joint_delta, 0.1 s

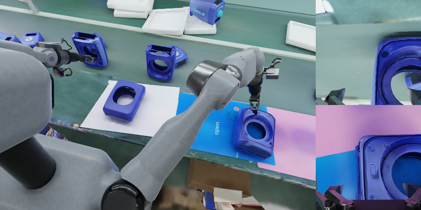R joints -122 -63 17 48 -125 -5 61, 542 -662 125, -8 -48 -87, -99 17 0, 87. L joints 100 55 -38 -104 35 6 5, 643 274 148, 75 -15 -64, 12 99 -9, 87. Camera -21 -282 860, 52 12 -84, 24 -97 1

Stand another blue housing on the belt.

R461516503474501496486501 L500500500500500500500501
